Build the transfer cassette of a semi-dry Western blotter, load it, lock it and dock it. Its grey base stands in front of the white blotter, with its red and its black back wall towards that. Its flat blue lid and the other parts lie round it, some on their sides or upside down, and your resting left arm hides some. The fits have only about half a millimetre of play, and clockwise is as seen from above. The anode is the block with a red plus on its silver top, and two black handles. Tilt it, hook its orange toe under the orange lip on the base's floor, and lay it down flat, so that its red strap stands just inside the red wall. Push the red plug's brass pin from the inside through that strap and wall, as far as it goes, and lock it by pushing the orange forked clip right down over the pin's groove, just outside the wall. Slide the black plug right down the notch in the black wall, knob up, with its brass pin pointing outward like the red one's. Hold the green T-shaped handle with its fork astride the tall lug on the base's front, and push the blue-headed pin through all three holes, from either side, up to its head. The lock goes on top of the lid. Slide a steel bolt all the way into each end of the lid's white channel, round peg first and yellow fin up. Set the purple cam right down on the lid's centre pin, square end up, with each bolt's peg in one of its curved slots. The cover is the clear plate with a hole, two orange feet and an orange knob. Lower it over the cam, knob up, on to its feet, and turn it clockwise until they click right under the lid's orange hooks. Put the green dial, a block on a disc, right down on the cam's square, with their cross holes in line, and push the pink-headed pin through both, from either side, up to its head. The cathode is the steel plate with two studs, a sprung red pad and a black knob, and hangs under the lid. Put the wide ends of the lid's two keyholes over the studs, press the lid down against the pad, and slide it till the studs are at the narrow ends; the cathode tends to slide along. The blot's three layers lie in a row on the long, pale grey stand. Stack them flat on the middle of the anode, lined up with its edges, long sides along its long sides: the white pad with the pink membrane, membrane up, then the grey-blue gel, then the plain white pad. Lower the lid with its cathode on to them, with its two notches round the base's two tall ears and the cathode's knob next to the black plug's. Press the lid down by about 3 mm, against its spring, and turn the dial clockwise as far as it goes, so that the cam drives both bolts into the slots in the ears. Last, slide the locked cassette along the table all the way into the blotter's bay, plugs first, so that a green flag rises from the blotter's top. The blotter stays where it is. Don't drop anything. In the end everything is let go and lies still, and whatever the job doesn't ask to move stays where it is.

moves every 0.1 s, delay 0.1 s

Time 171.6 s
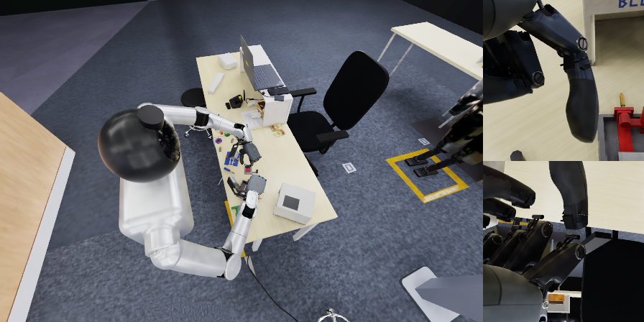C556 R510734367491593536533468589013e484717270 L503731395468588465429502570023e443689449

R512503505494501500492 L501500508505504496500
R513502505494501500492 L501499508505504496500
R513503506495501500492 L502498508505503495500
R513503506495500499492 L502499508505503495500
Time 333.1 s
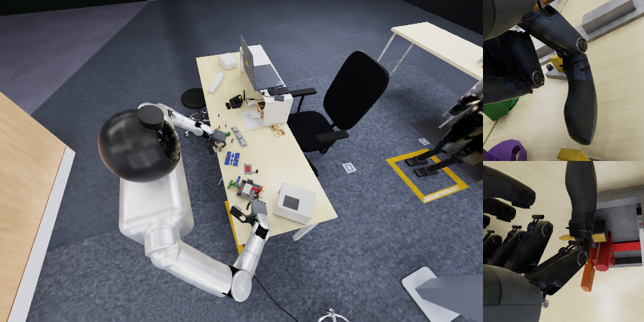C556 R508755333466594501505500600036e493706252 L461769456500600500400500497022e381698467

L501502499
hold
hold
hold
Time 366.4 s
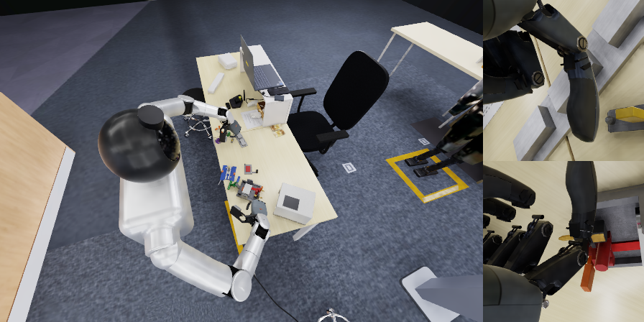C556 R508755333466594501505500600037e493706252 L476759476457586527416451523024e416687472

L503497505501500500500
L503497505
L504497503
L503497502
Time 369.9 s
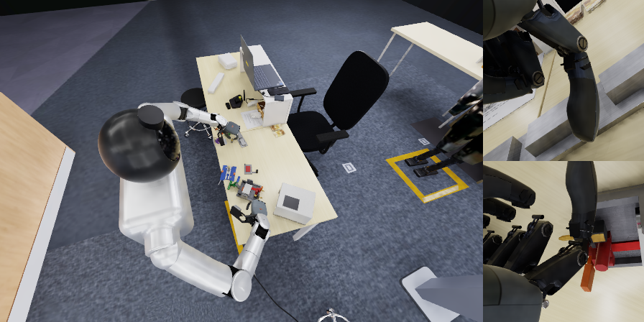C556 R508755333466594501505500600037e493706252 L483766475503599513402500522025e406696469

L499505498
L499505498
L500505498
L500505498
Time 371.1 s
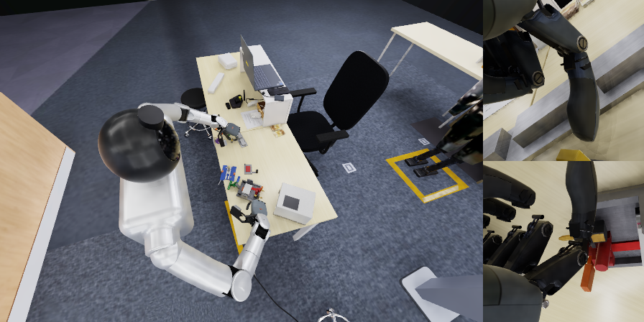C556 R508755333466594501505500600037e493706252 L483769475502599513402500522025e407697467

L499502499
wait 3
L500500499500500499472
L500500500500500499472
hold
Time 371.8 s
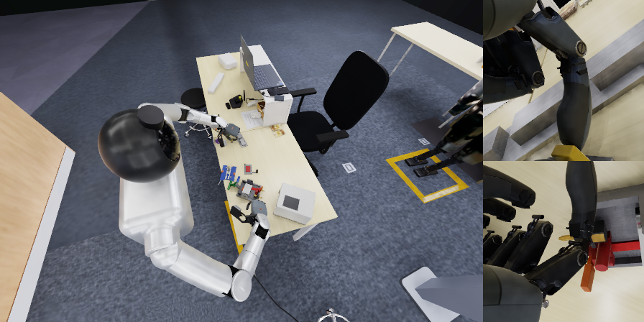C556 R508755333466594501505500600037e493706252 L482770474503599513403500522007e407697467

hold
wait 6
L500488498
L499477497500500501500
L498481495500501502500
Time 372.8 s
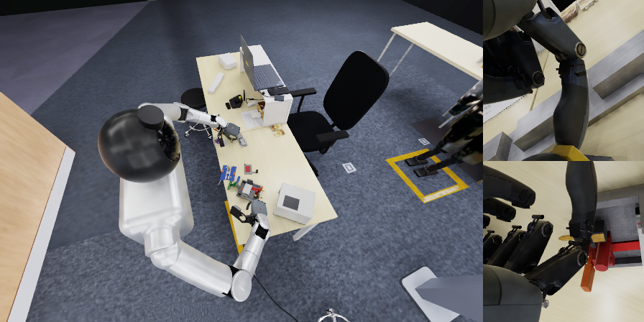C556 R508755333466594501505500600037e493706252 L483767473503599512403500522004e406696468

L496490491500502503500
L495493488500502504500
L495494488500502504500
L495494487500502503500
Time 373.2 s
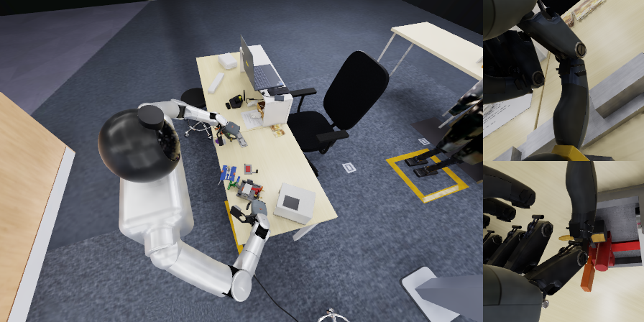C556 R508755333466594501505500600037e493706252 L481762470499599512403495525004e403694471

L495494487500501503500
L496497491500501503500
L496497491500502503500
L496495489500502503500
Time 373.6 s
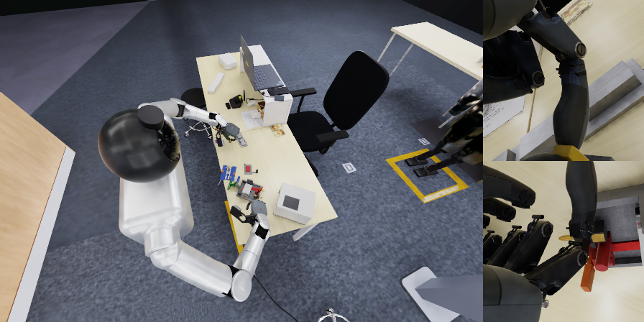C556 R508755333466594501505500600037e493706252 L480760465495599512404492527004e402693472

L497493487500502503500
L496494487500502504500
L496494487500502504500
L497494488500502503500
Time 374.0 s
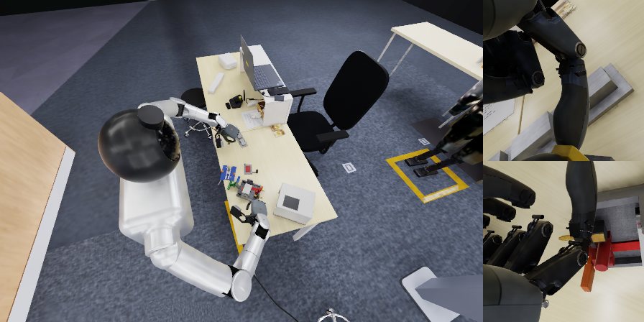C556 R508755333466594501505500600037e493706252 L478758460490599512405487529004e402692473

L498495490
L497495490500501503500
L495495488500502504500
L497494487500502503500
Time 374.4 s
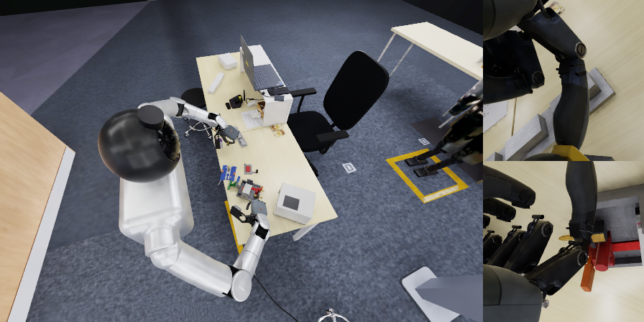C556 R508755333466594501505500600037e493706252 L477756456486598512406483531004e402691473

L496494487500502504500
L496494487500502504500
L497494486500503503500
L498495488499502502500
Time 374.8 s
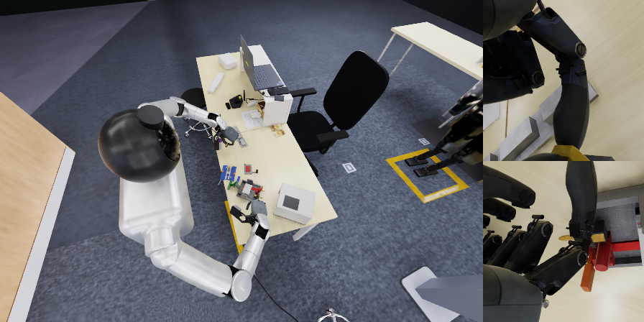C556 R508755333466594501505500600037e493706252 L475753451481597513409478534004e402691473

L498495488499502502500
L497494487500502503500
L497494485500502503500
L497494485500502503500
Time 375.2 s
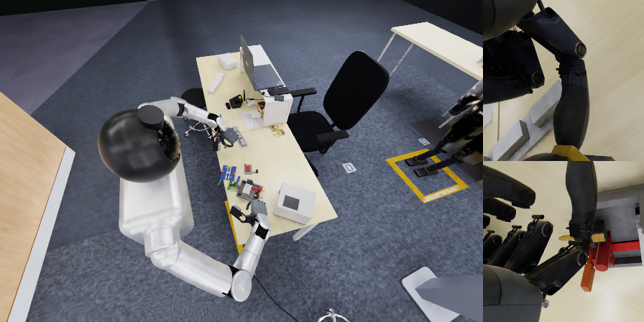C556 R508755333466594501505500600037e493706252 L473751446477597513410474536004e403691473

L497494486500502504500
L497494486499503503500
L498495488499502502500
L497495488500502503500
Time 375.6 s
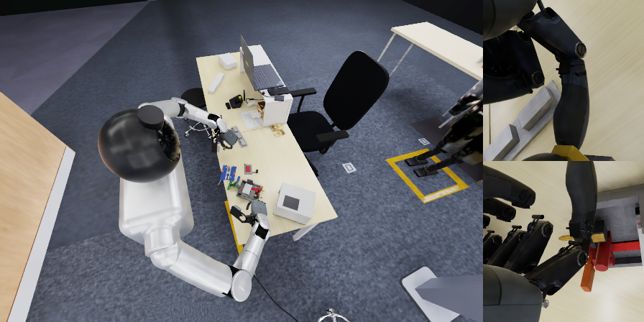C556 R508755333466594501505500600037e493706252 L472749441473595513413470539004e405692472

L497494487500502503500
L498493486500502503500
L497493486500502503500
L498493485499503503500
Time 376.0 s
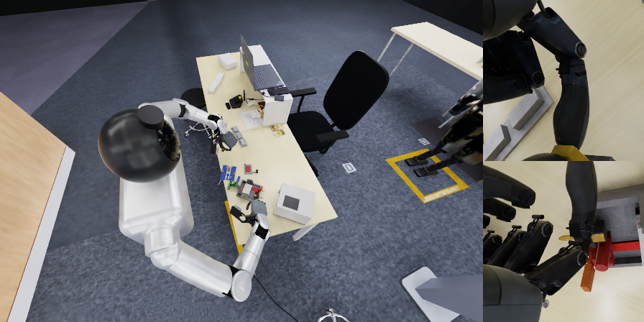C556 R508755333466594501505500600037e493706252 L470747436468594514415465540004e407693471

L497493486499503503500
L498494488
L498495488500502502500
L497495487500502504500
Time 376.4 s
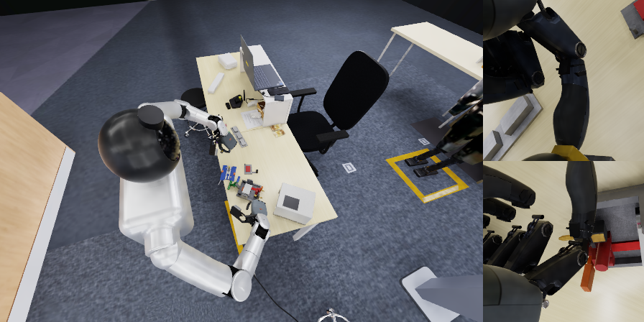C556 R508755333466594501505500600037e493706252 L469745431465593514418462543004e409694470

L497493486500502503500
L498493486500502503500
L497494486499502503500e510495500
L498494487499502502500e510492502
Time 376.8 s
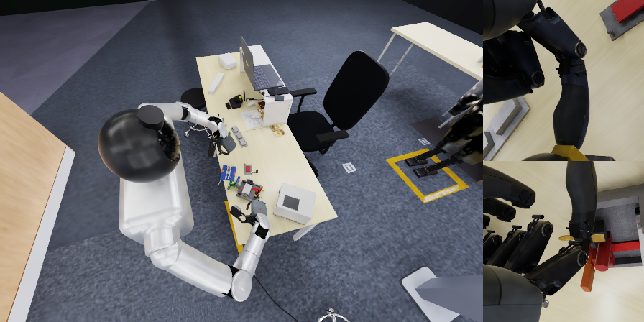C556 R508755333466594501505500600037e493706252 L467743425460590515421458545004e411695468

L498494492501502502500
L498496494
L499497493500502501500
L498496492500502502500e509491503
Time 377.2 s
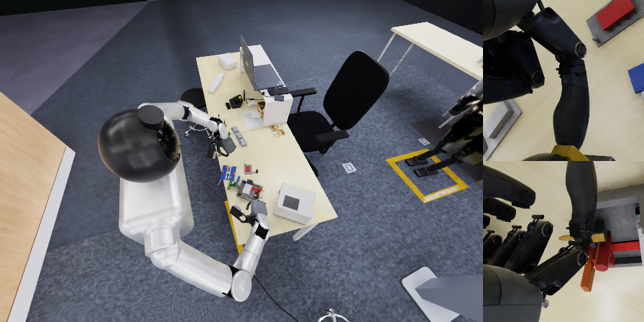C556 R508755333466594501505500600037e493706252 L467741422458589515423456546004e414694468

L498496491e510488505
L499496496501501501500
L498497496500501502500
L498497494
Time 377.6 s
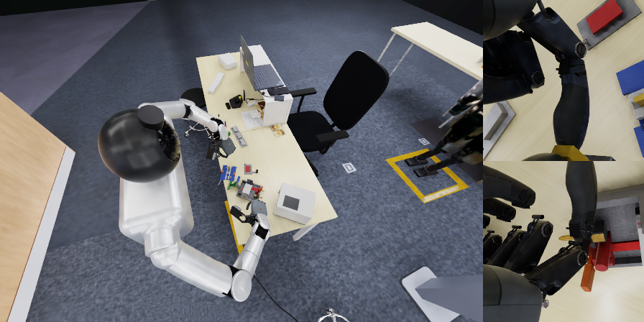C556 R508755333466594501505500600037e493706252 L466740419456588515425454548004e417691469

L499497494500502501500e508491503
L499497494e510488504
L500497499
L499498498501501501500
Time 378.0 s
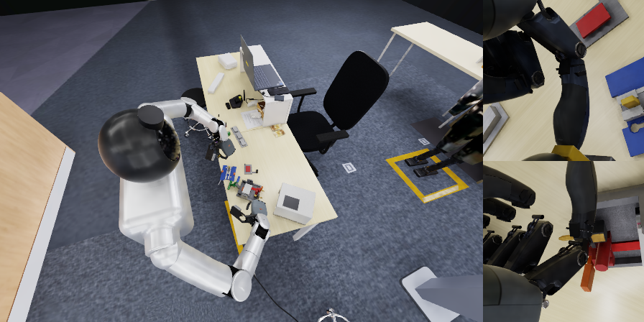C556 R508755333466594501505500600037e493706252 L465739417455588516427453549004e419689469

L498499497
L499499496
L499498497e505494501
L498498496500501501500e506493502
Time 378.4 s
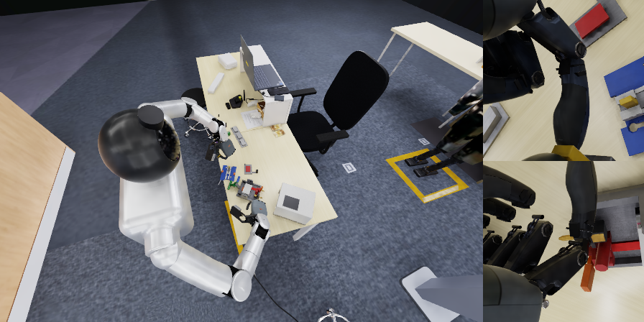C556 R508755333466594501505500600037e493706252 L465739416454587516427452549004e420689469

L499498498
L499498498500501501500
L499498497
L499499496
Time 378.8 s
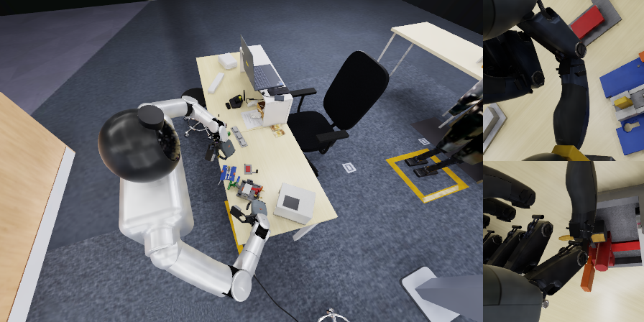C556 R508755333466594501505500600037e493706252 L465738415453587516428452550004e422687469

L498499497501501501500
L498499497
L499499497
L499499498
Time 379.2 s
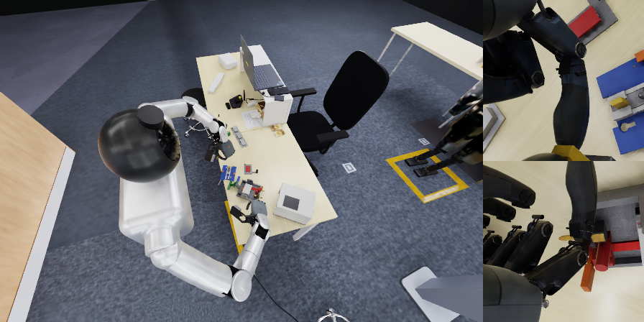C556 R508755333466594501505500600037e493706252 L464738414452586517428451550004e422688468

hold
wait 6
L501504495500499498500
L503508491500497496500
L502510489500497495500
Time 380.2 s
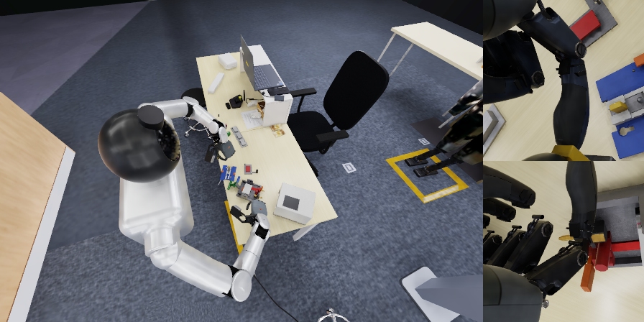C556 R508755333466594501505500600037e493706252 L465738413454587517427452549004e422688468

L502510489500497495500
L502510488500496495500
L501508492500497496500
L501508492500498496500
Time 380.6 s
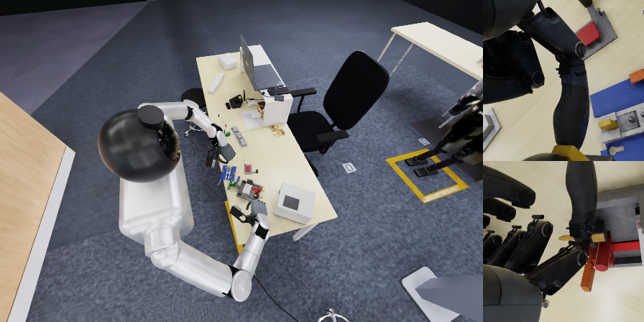C556 R508755333466594501505500600037e493706252 L466742408460590515421458545004e421692465

L502509490500497495500
L502510488500496495500e492518488
L502510489500496495500e490520487
L501510488499496495500
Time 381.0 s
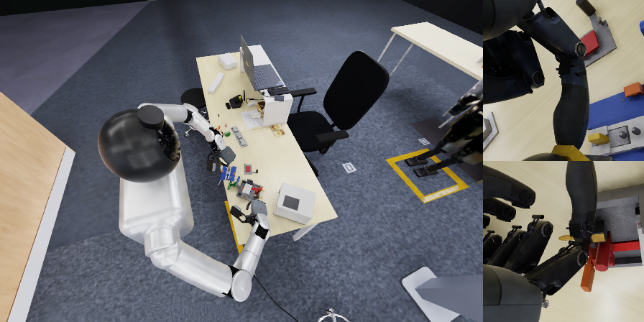C556 R508755333466594501505500600037e493706252 L468746405467593515416463541004e420697463

L501507491499497496500
L502507491500498496500
L503509490500497495500
L502511489500496495500e489518485
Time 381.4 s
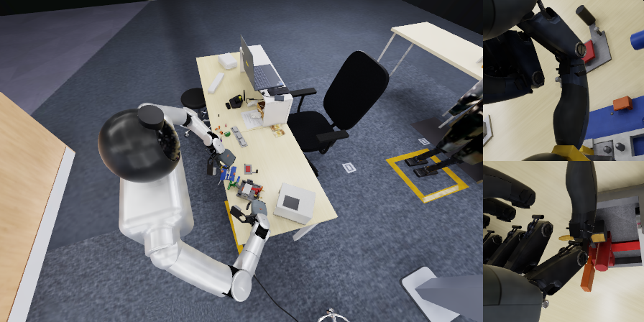C556 R508755333466594501505500600037e493706252 L469748402472595513413469537004e418700460

L502511490501496495500e487520483
L501511488499496496500
L501508492499497497500
L501508493500497496500
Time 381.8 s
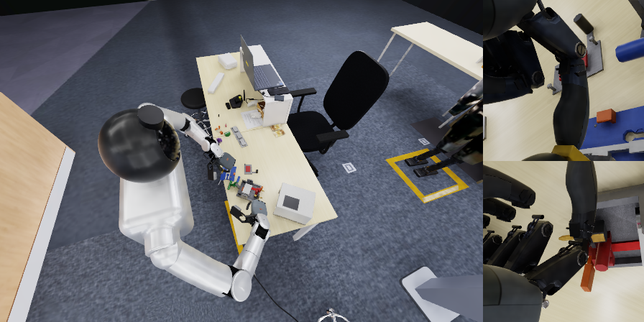C556 R508755333466594501505500600037e493706252 L471752397480597512408477532004e414707453

L502509491501496495500e486516482
L501511489501496495500e484519477
L500512487499496496500
L502511488499496495500
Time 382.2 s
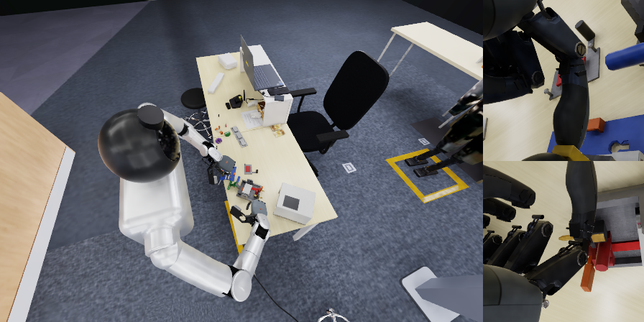C556 R508755333466594501505500600037e493706252 L472756393487598513405484527004e410712447

L501508492500498497500
L500508493500498497500e486512482
L502508493500497496500e483513478
L498510490499497498500
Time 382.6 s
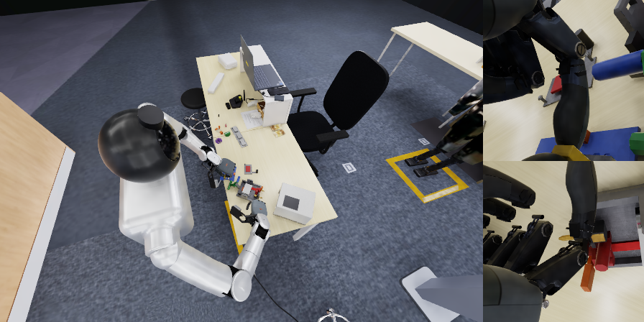C556 R508755333466594501505500600037e493706252 L474758390494599513403490524004e408715442

L501508493500497497500
L501508494500497497500
L500507494500498497500e487508482
L500507495500498498500e485509479
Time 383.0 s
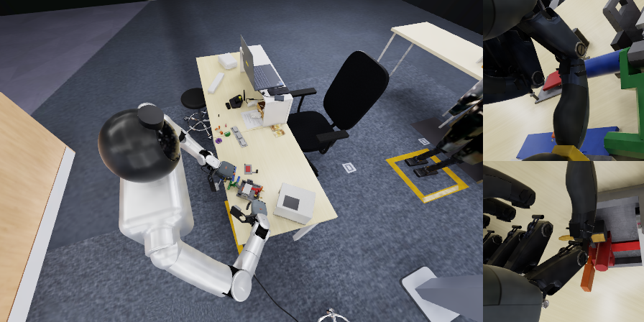C556 R508755333466594501505500600037e493706252 L474761387497599513402495520004e405717438

L498507494499498499500
L500506496500498498500
L500506498
L499506499e490504486
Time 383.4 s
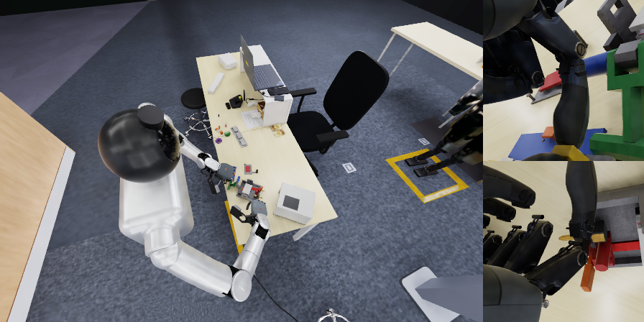C556 R508755333466594501505500600037e493706252 L475763385501599513402499518004e401720431

L499505499e489505484
L497506498
L499505500
L500504501
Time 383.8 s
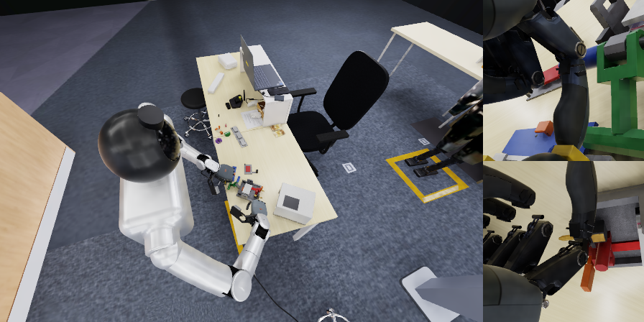C556 R508755333466594501505500600037e493706252 L475765385501599513402498518004e399721427

L500504501e494502492
L500504500e494502491
L498506499
L499505500
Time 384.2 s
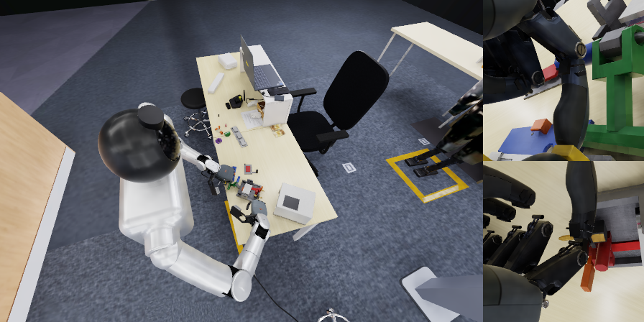C556 R508755333466594501505500600037e493706252 L475766384501599513402499518004e398721425

L499504501
L500504500
L499505500
L500504500
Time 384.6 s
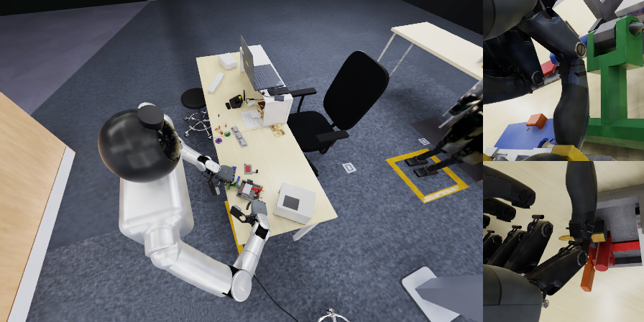C556 R508755333466594501505500600037e493706252 L475768385501599513402498517004e398721425

L499503500
hold
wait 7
L501501501
L501501502
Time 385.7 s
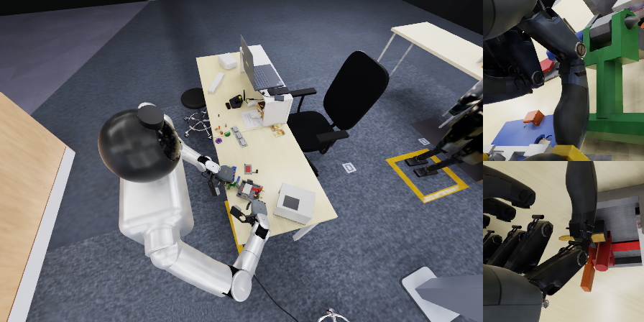C556 R508755333466594501505500600037e493706252 L475768384501599513402498518004e397721425

L501500503
L502500504
L503501504
L503500504
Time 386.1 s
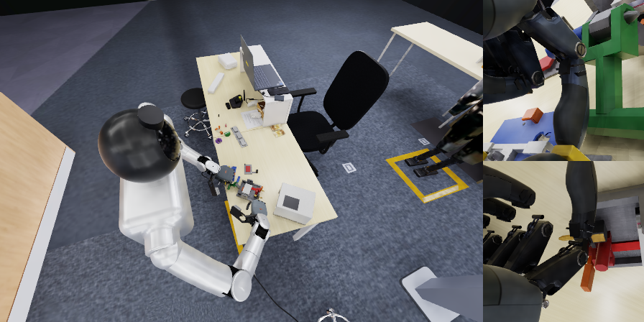C556 R508755333466594501505500600037e493706252 L475769385501599513402498518004e397721425

L502500503
L501499502
L501499502
L501499502
L502499502
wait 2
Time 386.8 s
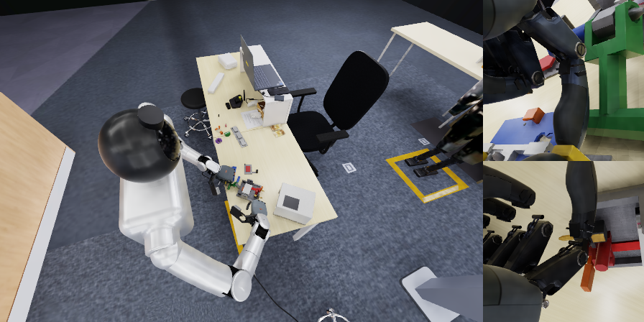C556 R508755333466594501505500600037e493706252 L475769386501599513402498518004e398721426

hold
hold
hold
L500499501
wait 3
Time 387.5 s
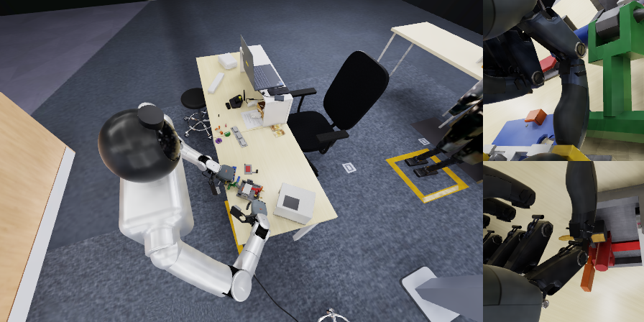C556 R508755333466594501505500600037e493706252 L476769386501599513402498518004e398721426

hold
L500500502
L501500504
L501500504
L501500503
L501500503
L501499504
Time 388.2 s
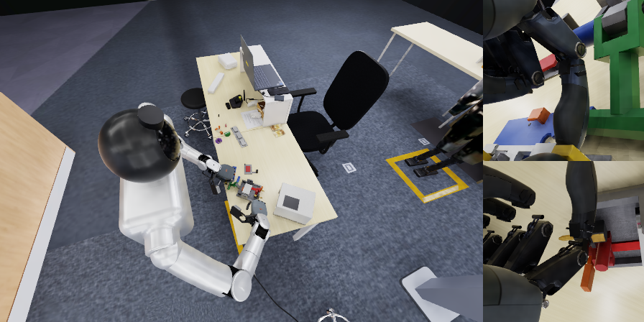C556 R508755333466594501505500600037e493706252 L476769387500599513402498518004e398721427

L501499504
L501500503
L501500503
L501500504
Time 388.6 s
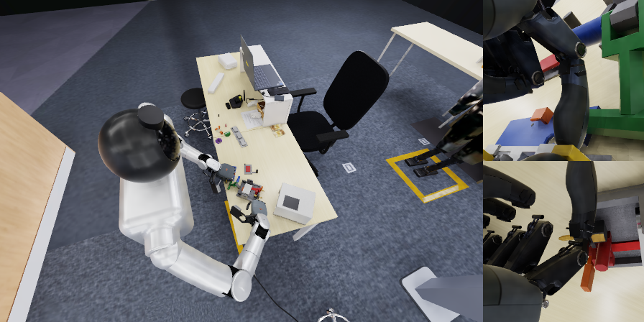C556 R508755333466594501505500600037e493706252 L476769389500599513402498518004e398721428

L501500504
L501499503
L501499503
L501500503
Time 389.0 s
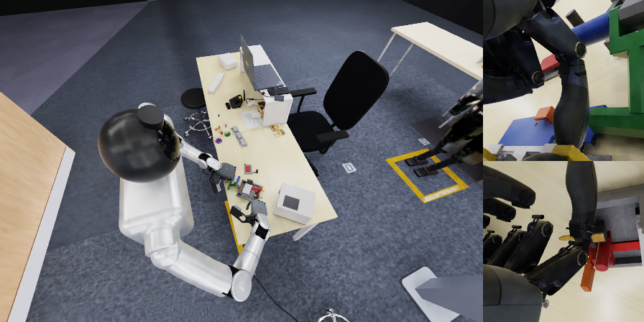C556 R508755333466594501505500600037e493706252 L476769390500599513402498518004e398721429

L501500504
L500500502
hold
hold
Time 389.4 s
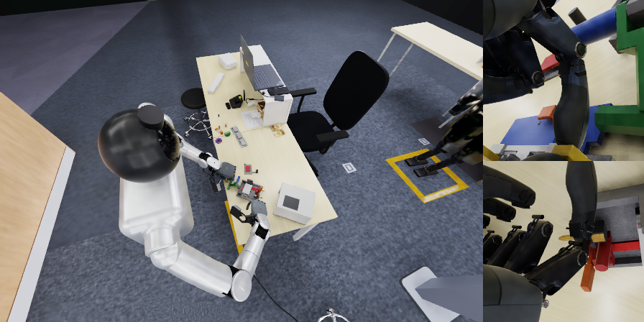C556 R508755333466594501505500600037e493706252 L476769391500599513402498518004e398721429

hold
L501500503
L501500506
L501499507
L501499506
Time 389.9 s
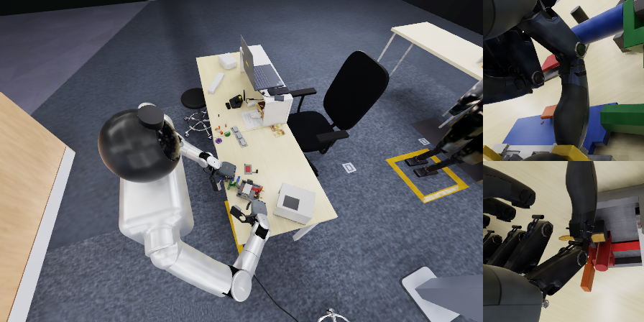C556 R508755333466594501505500600037e493706252 L476769392501599513402498518004e397721430

L502500505
L502500505
L501500505
L501500505
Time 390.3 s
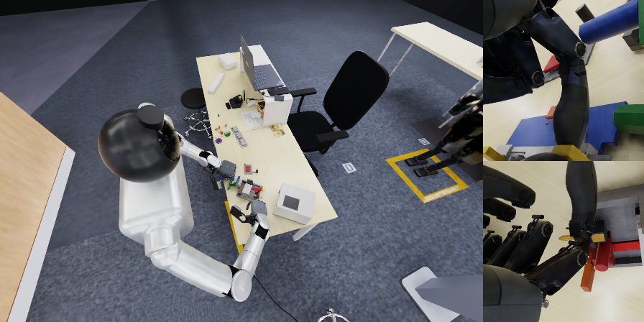C556 R508755333466594501505500600037e493706252 L477769394501599513402498518004e397720431

L501500504
L501499504
L501499503
L501500503
